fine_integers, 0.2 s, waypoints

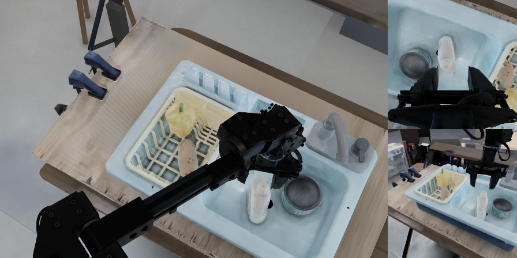R 302 -133 158, -4 0 -100, -30 95 2, 43. Camera 14 -178 840, 40 22 -89, 49 -87 0
30191,-13273,15777,4672,-30673,-153,4291

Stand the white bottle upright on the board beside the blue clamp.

30109,-14501,15294,4838,-30904,-285,4182
